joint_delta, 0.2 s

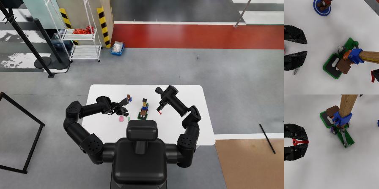R joints -60 -27 58 -77 -16 86 56, 482 -158 73, -9 28 -96, 68 -69 -27, 8. L joints -83 50 -111 -100 65 31 -10, 466 132 45, 23 -45 -86, -91 -42 -2, 21. Camera -189 -4 1384, 54 0 -84, 1 -100 1

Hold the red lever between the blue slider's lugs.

R511499425529358530387492 L498513485478401488503499
